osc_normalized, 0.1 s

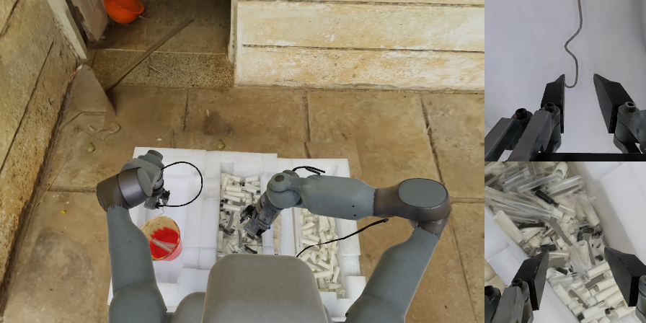R 375 6 299, -5 31 -95, 46 85 25, 53. L 521 360 95, -7 1 -100, 24 97 -1, 27. Camera -16 37 1503, 47 0 -88, 4 -100 2

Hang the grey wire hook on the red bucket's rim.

[-0.028, -0.081, 0.013, -0.064, -0.045, 0.074, -0.05, 0.000, 0.000, 0.000, -0.002, 0.000, 0.003, 0.49]
